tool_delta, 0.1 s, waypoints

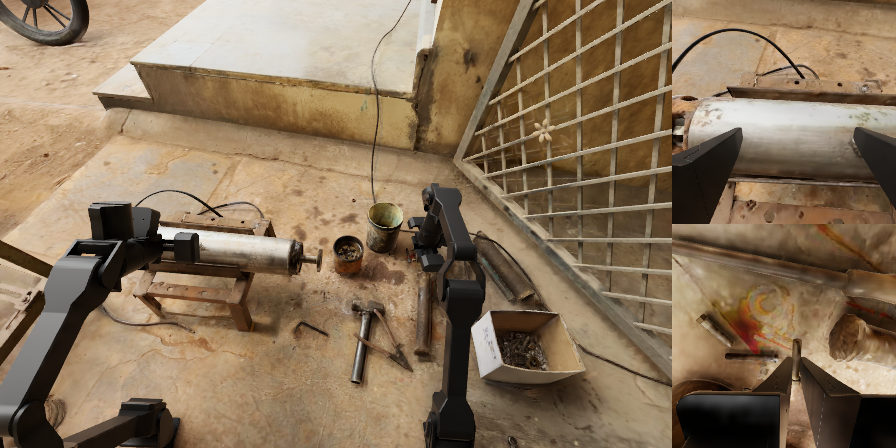R 260 816 516, -8 99 -9, 8 -8 -99, 5. L -365 591 420, 3 66 75, 100 0 -4, 86. Camera 863, 1 78 62, 100 -1 0

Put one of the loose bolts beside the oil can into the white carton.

R501500499501499500495 L500500500500500500500
